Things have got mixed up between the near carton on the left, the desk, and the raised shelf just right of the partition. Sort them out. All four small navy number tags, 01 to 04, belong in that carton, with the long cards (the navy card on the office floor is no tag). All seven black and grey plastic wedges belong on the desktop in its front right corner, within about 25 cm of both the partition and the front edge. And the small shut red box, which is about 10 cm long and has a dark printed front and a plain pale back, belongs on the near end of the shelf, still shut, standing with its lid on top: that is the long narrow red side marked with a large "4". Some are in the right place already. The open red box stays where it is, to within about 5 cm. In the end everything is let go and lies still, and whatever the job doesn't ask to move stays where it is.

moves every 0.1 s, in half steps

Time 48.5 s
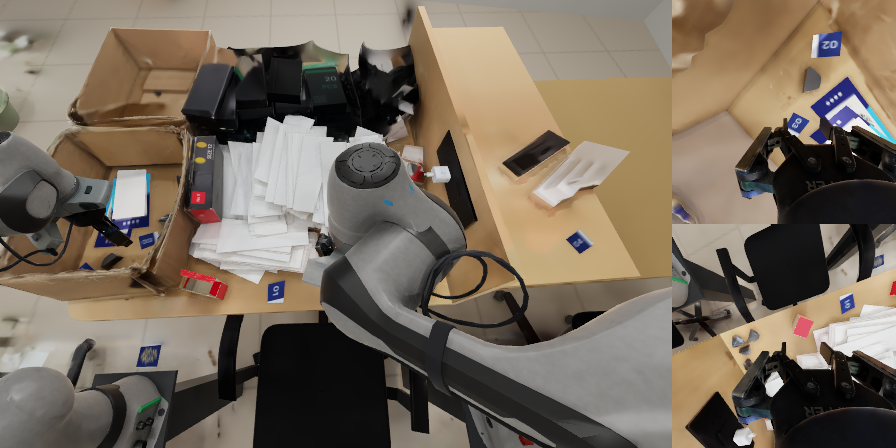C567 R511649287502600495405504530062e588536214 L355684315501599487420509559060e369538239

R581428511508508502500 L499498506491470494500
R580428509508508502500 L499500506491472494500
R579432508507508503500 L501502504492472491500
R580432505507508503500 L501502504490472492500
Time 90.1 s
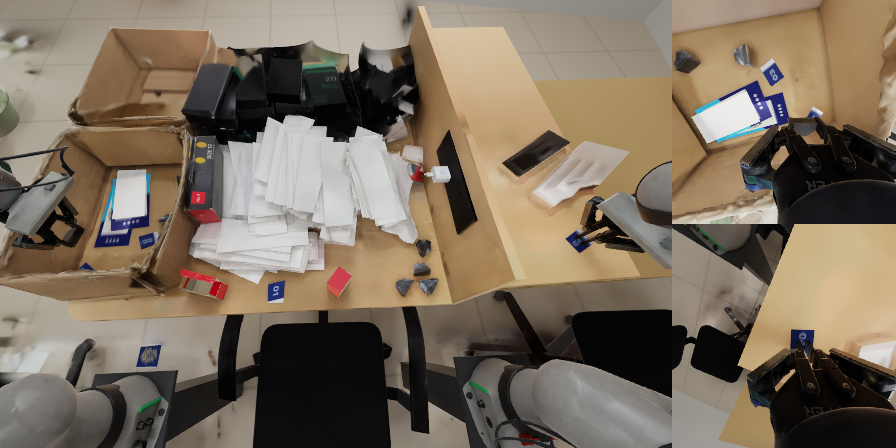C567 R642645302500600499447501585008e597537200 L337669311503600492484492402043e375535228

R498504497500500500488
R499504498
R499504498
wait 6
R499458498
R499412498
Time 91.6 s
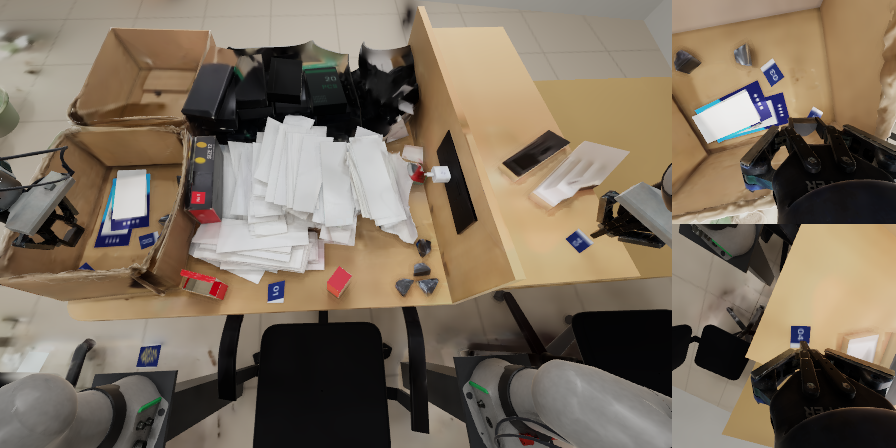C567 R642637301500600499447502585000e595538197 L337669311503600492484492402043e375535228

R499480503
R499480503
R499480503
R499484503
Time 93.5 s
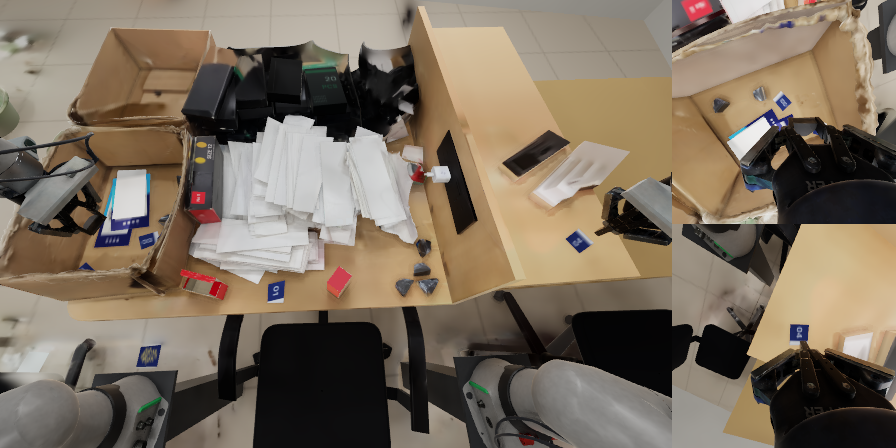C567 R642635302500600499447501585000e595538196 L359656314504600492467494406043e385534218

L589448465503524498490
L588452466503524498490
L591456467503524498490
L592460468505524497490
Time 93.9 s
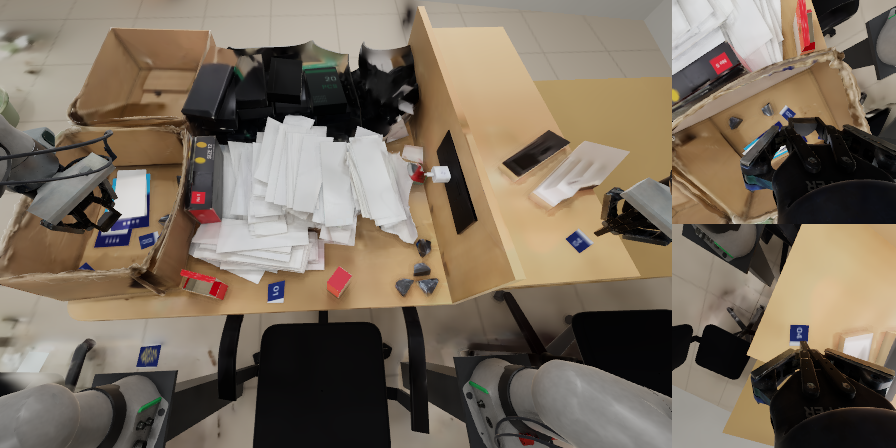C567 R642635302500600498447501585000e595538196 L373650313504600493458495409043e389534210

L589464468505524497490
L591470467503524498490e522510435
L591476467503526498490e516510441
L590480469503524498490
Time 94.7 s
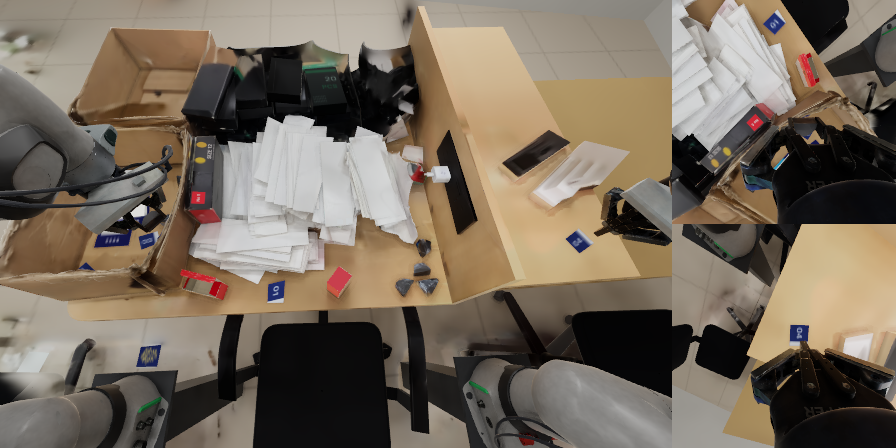C567 R642635302500600498447501585000e595538196 L402645311504600494438498422043e392535203

L590492477502522499490
L590492481503520498490
L593496484503520498490
L594500486503518498490
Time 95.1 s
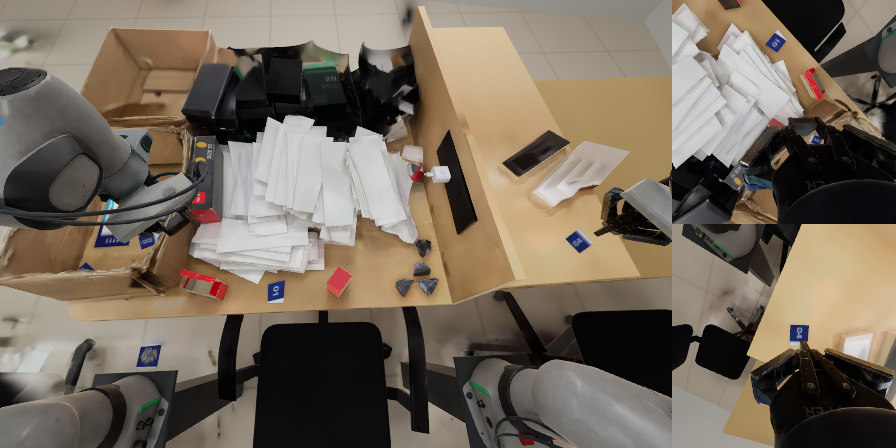C567 R642635302500600498447501585000e595538196 L416644308503600495429498429043e392535202

L594506490502518496490
L597512494501518497490
L599518497501518497490
L598520500499518496490
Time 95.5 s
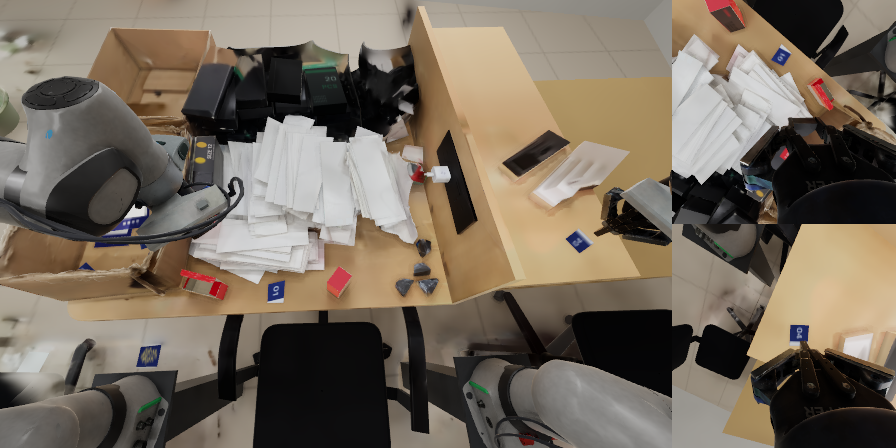C567 R642635302500600498447501585000e595538196 L430645306502600496422499437043e393535203

L598524500499518496490
L597524501499518496490
L595524502499518498490
L595524502500518500490
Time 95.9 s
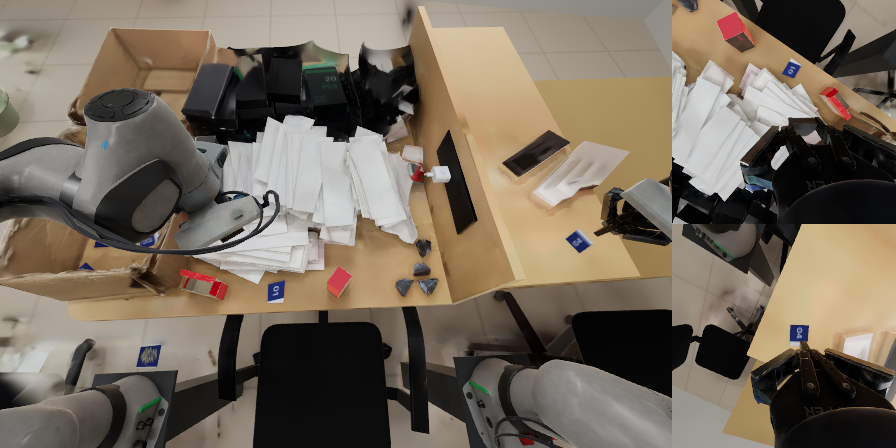C567 R642635302500600498447501585000e595538196 L445648305504600495417501445043e393535210

L593524503501520502490
L592524504501520502490
L592526504501520502490
L592526504501520502490
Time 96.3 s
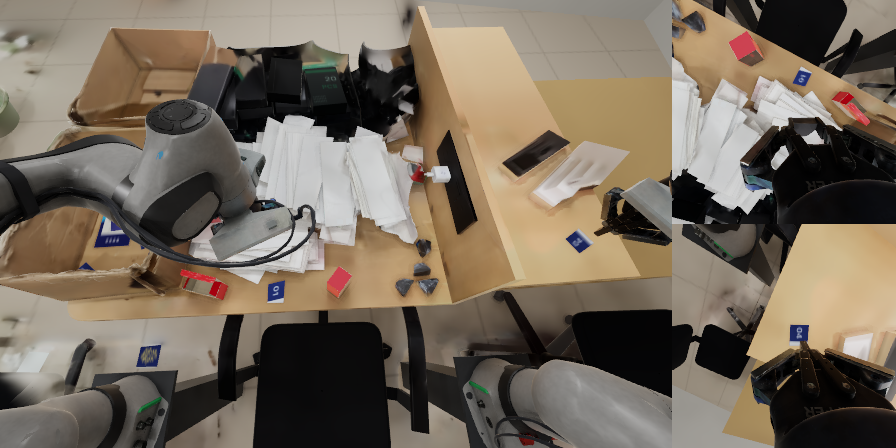C567 R642635302500600499447501585000e595538196 L459651304503600495412501453043e394535219

L592526504500520500490
L594526505500520500490
L596526504500520500490
L596526504500520500490
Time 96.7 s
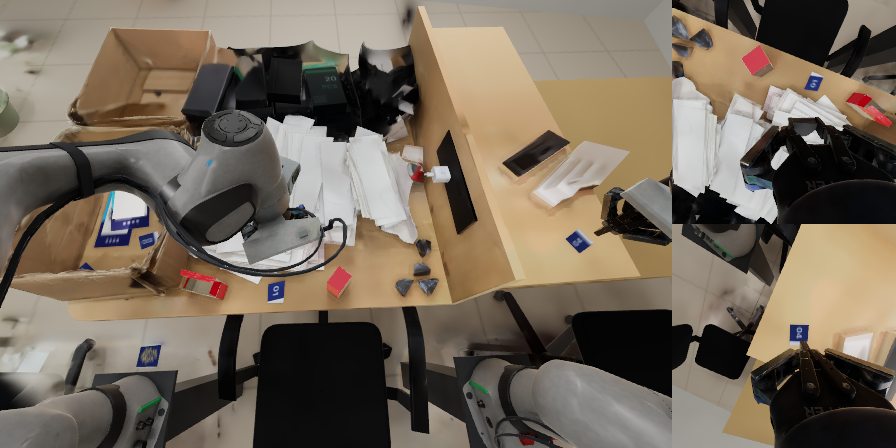C567 R642635302500600499447501585000e595538196 L472655304502600496407500462043e394537231

L599528502499520498490
L600528503499520498490
L600528503499520498490
L600528503499520498490
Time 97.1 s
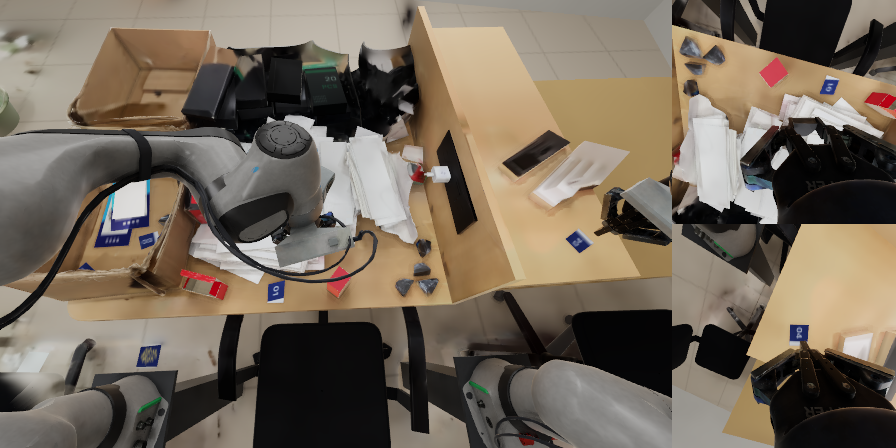C567 R642635302500600499447501585000e595538196 L484658303502600496404500471043e396541243

L598528503500520500490
L593526503498520501490
L590526503499520503490
L590526505499520503490
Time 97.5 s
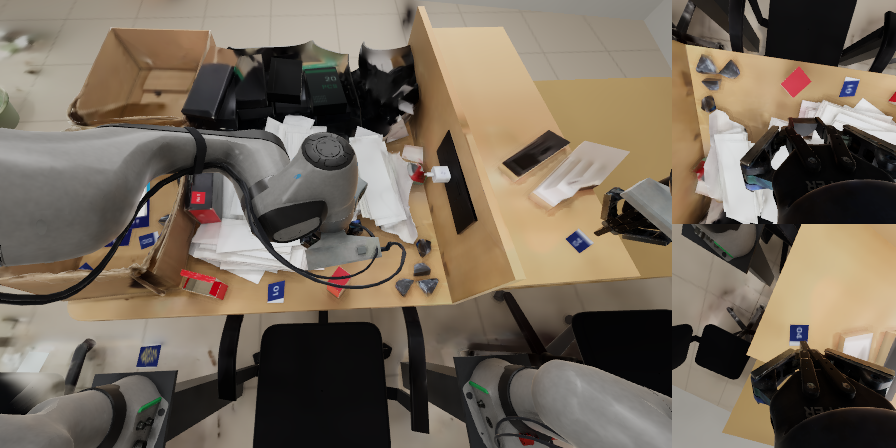C567 R642635302500600499447501585000e595538196 L501663302503600495402502482043e402549255

L590526505501520504490
L590528505501520504490
L593528506501520504490
L591528507501520502490
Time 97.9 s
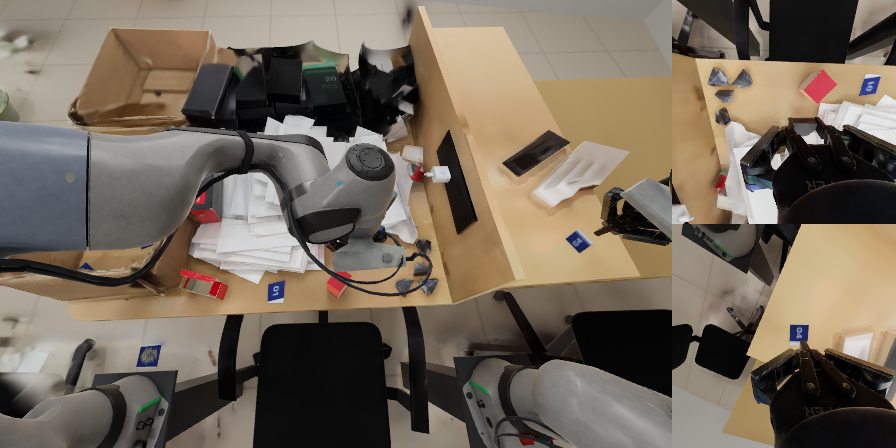C567 R642635302500600499447501585000e595538196 L513667301502600495400501490043e410556261

L591528507501520502490e573568526
L589530508501520502490e574572521
L588528509502522503490
L590530510502524503490
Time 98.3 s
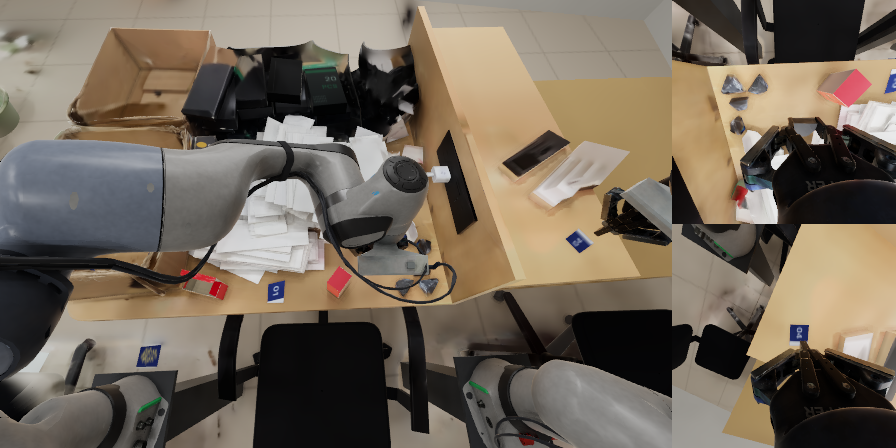C567 R642635302500600499447501585000e595538196 L528673300501600495400501498042e421567264

L590534510501526502490
L589536511501526502490
R498504497498500501540 L583548513501524502490
R497510492498500501540 L576554514501522502490
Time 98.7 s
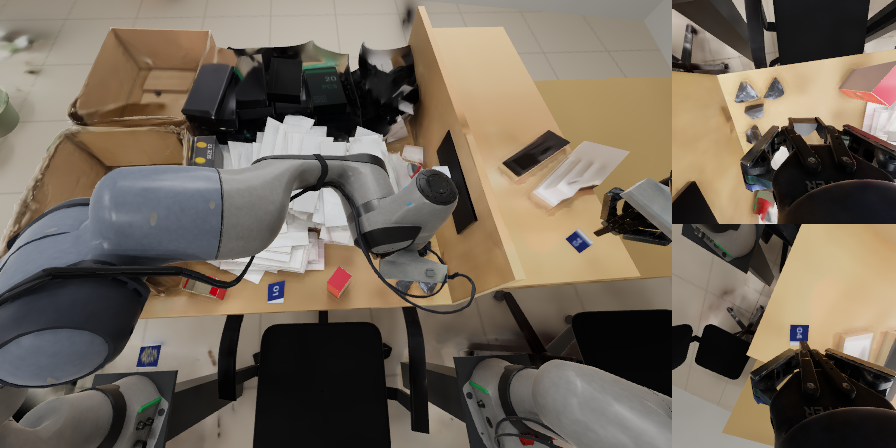C567 R642635302500600499447501585001e595538196 L539679299500600495400500507042e430577265

R495512489498500501539 L569556514501520502490
R494510492498500501525 L549536516500516500490
R496512493500500500532 L533534517500512500490
R495514496500500500520 L518528519500510500490
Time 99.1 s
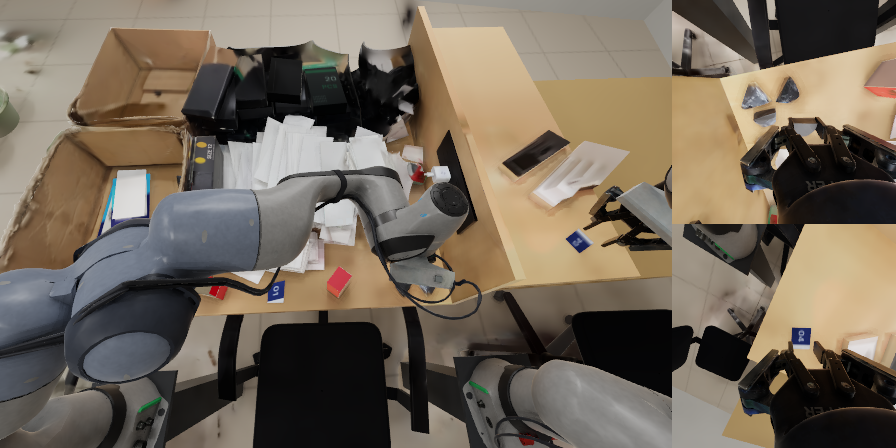C567 R642637300500600498447502585048e595538196 L547689299500600495401500512042e438590264

R495514496500500500520 L510526519503510501490
R495514496500500500506 L507522517503510501490
R496510498 L509516513503508501490
R497512499 L508510512503508501490
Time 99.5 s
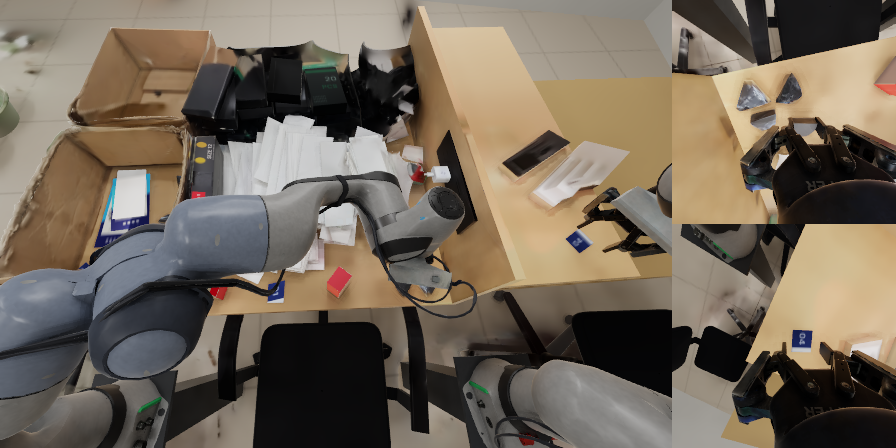C567 R641639300500600498447502585061e595538196 L548694299499600494401500513042e440594264

R497514502 L508508512503508501490
R497516502 L506508513502508499490
R497518502 L504508514502508499490
R497520502 L504508514503508498490
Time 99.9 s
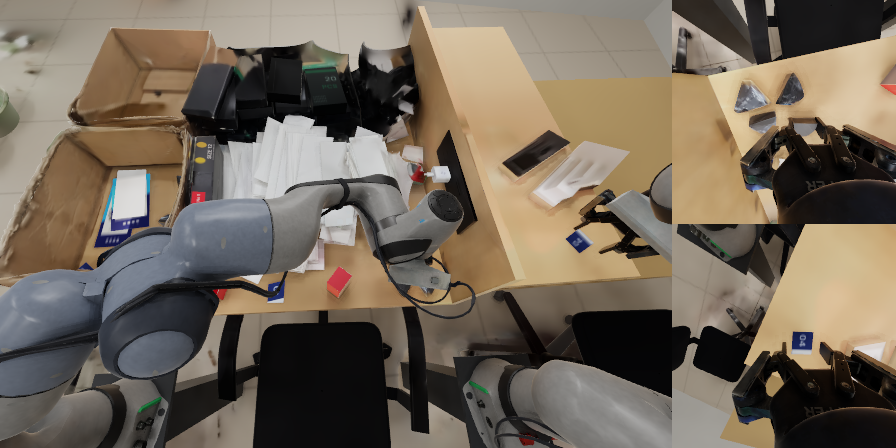C567 R641641300500600498447501585061e595538196 L548697299499600494401499513042e441596264

R498516504 L504506514503508498490
R498512504 L506500513503508498490
R499508506 L508494512503508498490
R499506506 L509492513503508498490
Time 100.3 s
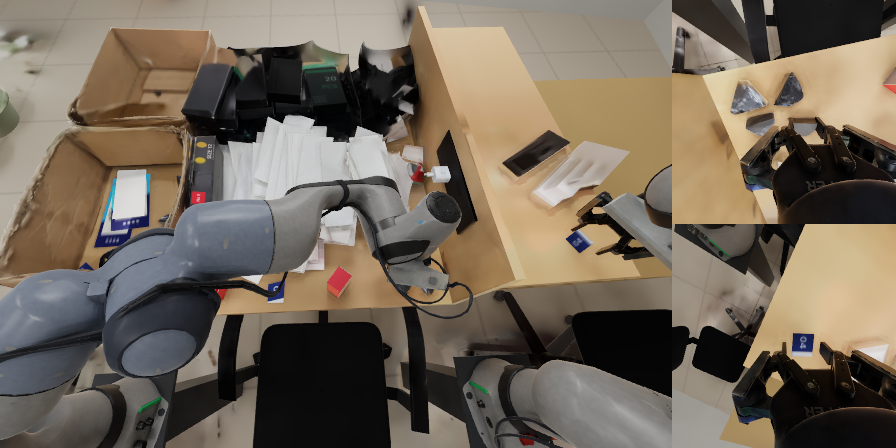C567 R640642299500600499446501584061e595538196 L548699299498600494401499513042e441597264

R499504506 L509490513503508498490
R499504506 L509490513503508498490
R499504506 L507492510503506498490
R501504504 L503496505
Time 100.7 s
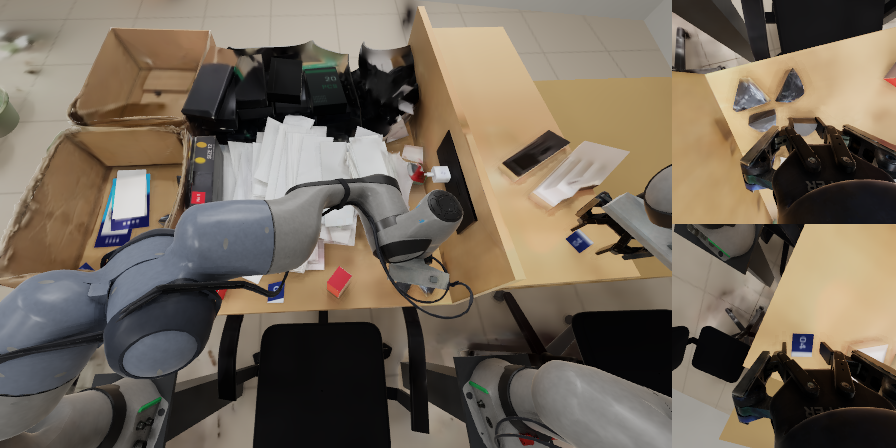C567 R640642300500600499446501584061e595538196 L548698301499600495401500515042e441597264

R501504504
R501502504
R501500504
R501498504
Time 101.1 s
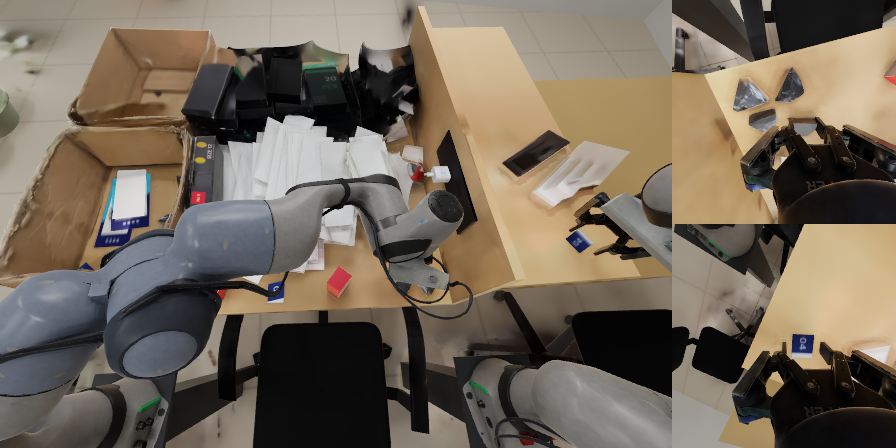C567 R640643300500600498446502584061e595538197 L549697301499600496401500516042e441597264

R501496504
R501496502
hold
hold
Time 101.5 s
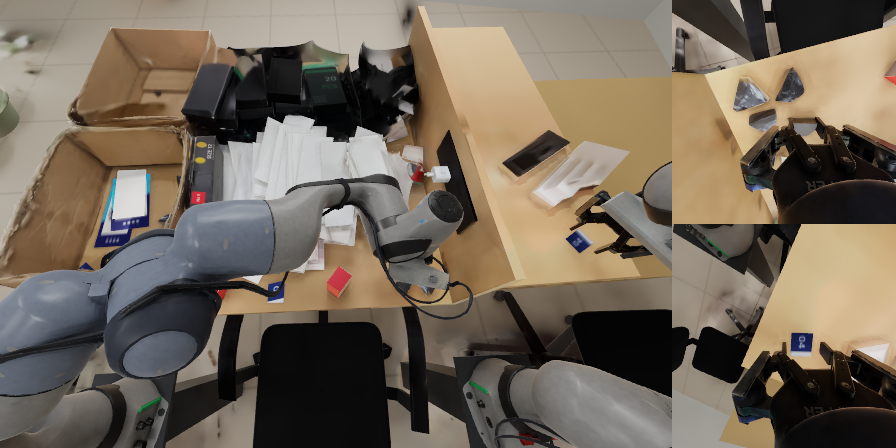C567 R640643300500600498447501585061e596538197 L549697301499600496401500516042e441597264

hold
hold
L499500498500500500518
L499500498500500500518
L499500498500500500518
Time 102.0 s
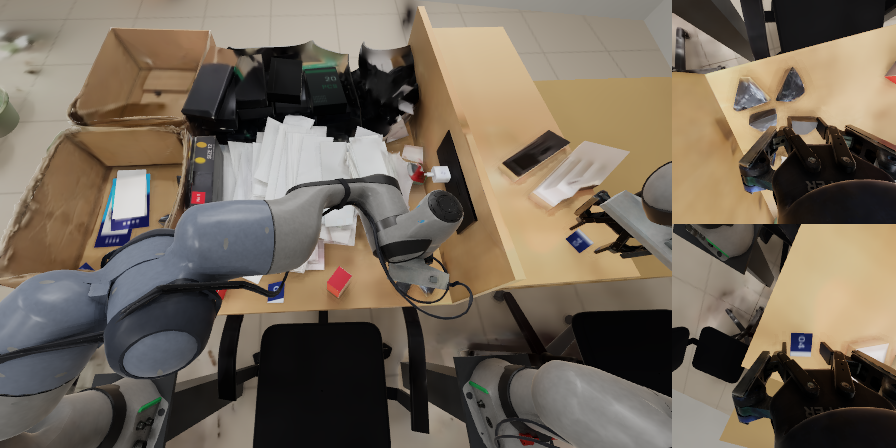C567 R640643300500600498447502585061e596538197 L549697301499600496401500516053e441597264

L499500498498500501512
hold
hold
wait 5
L498468501
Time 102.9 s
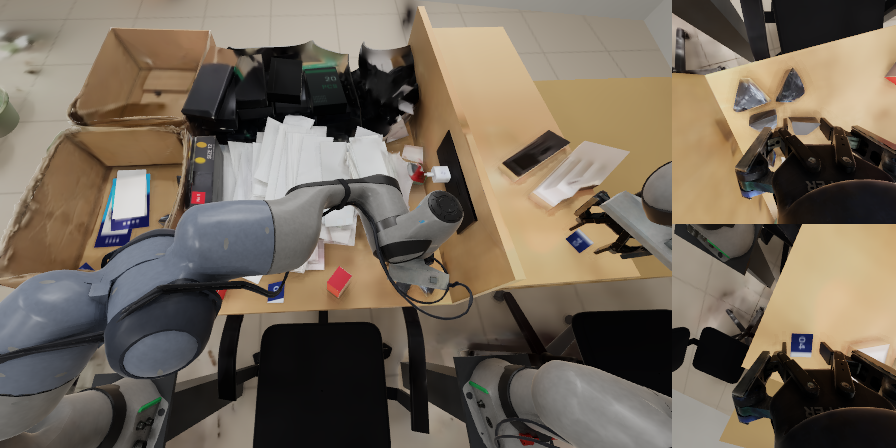C567 R640643300500600498447502585061e596538197 L549697301499600496401500516060e441597264

L498436501
L476404499
L448380498500498500500
L417390495501496502509
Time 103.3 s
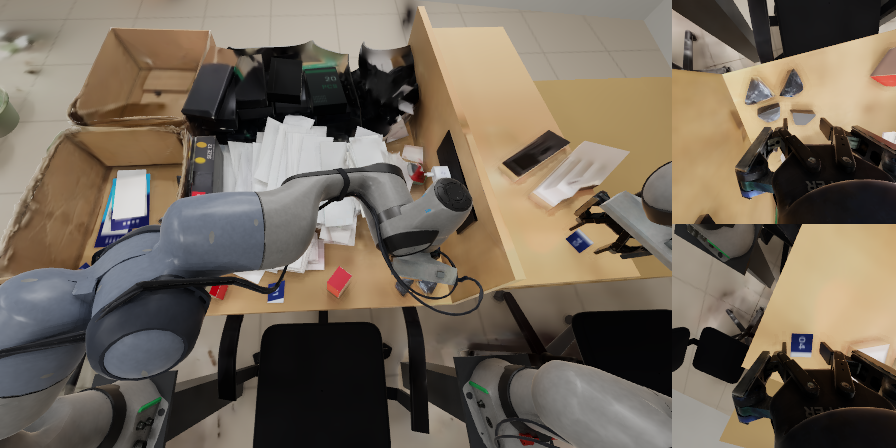C567 R640643300500600498447502585061e596538197 L549686302501600496401502516060e439592265

L390412486501494502509
L376438479501492504508
L371460472499488503505
L369470469499486503505
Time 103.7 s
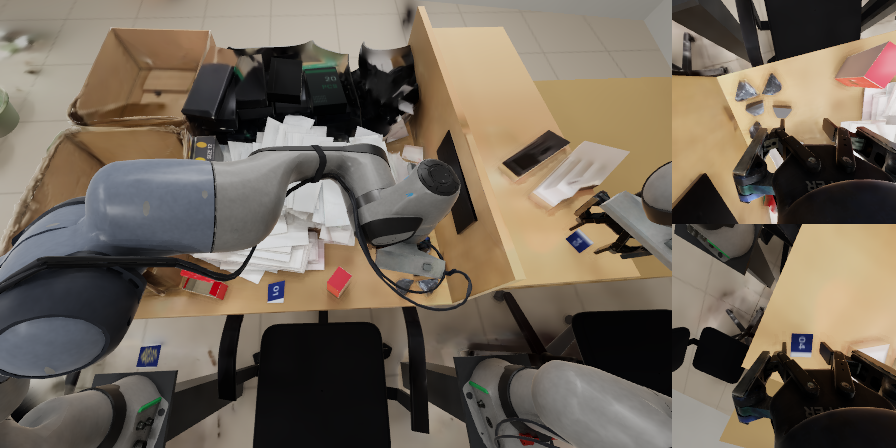C567 R640643300500600498447502585061e596538197 L537675303500600497401501516071e428576266

L371474468498486501505e411378467
L371478468500486500500e415382458
L368478470500486500500
L367480473503486501500
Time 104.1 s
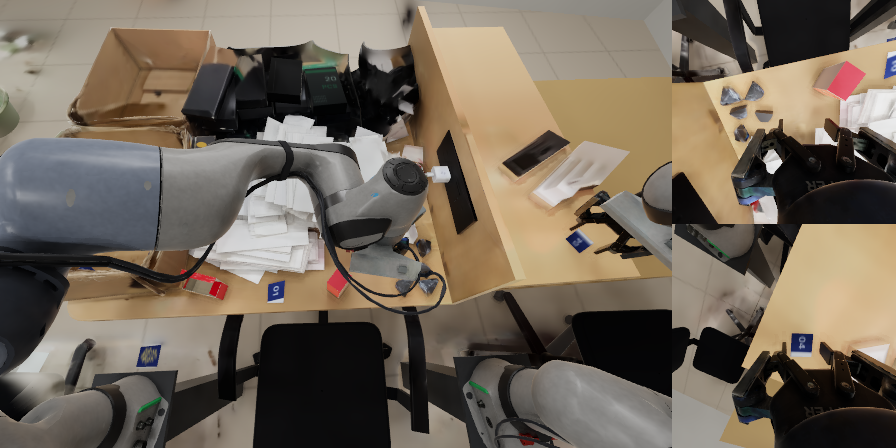C567 R640643300500600498447502585061e596538197 L523673300500600496401501513074e418564264

L365484474503484501500
L364488472502484499500
L366490471502486499500
L366496471502486499500
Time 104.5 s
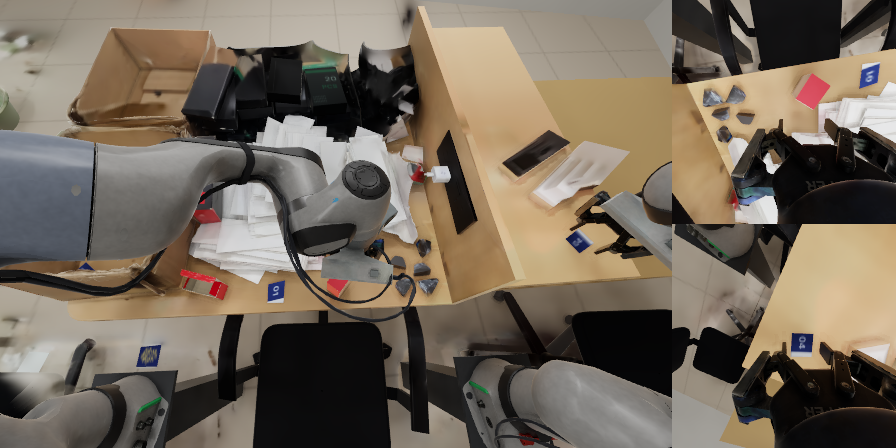C567 R640643300500600498447502585061e596538197 L509671297501600496400501508074e409554259

L366498471502486499500
L367500473502486499500
L369508472504486499500
L370514471504486499500
